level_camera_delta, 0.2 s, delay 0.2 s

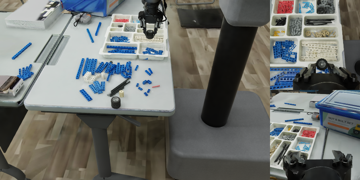R 121 446 1263, -79 60 -14, -17 1 99, 88. L 61 500 947, 2 94 34, 100 0 -7, 30. Camera 568, 0 64 77, 100 0 0

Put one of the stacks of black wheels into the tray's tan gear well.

L489506562500501500470
